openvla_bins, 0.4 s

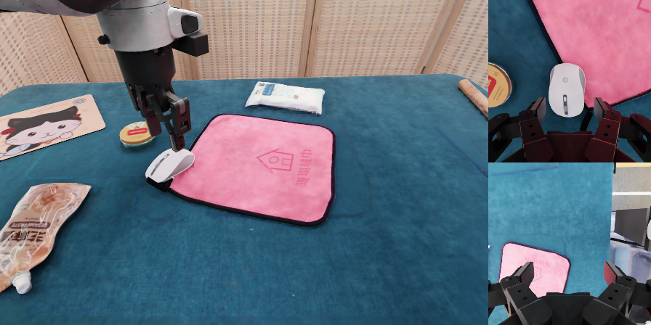R 235 -137 181, 1 72 69, -2 69 -72, 85. L -136 -47 454, 1 74 67, 74 44 -50, 59. Camera 353, -2 -74 -67

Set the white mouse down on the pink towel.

128 128 128 128 128 128 255 126 128 128 128 127 127 254
